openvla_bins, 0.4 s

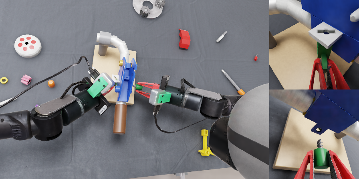R 21 -7 672, -92 -26 29, 19 -95 -24, 17. L -81 -7 641, 51 -35 78, 65 75 -9, 6. Camera 700, 24 -32 -92

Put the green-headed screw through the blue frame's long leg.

128 128 128 128 128 128 0 128 128 128 128 128 128 0
